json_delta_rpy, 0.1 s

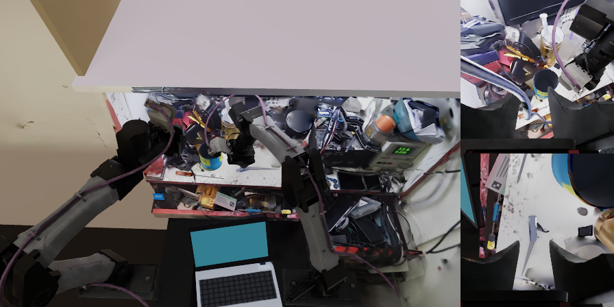R 402 -59 212, -9 32 -94, 96 28 1, 44. L 371 131 415, 86 -42 -29, -43 -90 1, 40. Camera -97 -42 1051, 54 3 -84, 3 -100 -1

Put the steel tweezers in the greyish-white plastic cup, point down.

{"right": {"position": {"x": 0.4, "y": 0.3, "z": -0.9}, "rotation": {"roll": 0.1, "pitch": -0.2, "yaw": 0.1}}, "left": {"position": {"x": -0.7, "y": 0.7, "z": 0.3}}}
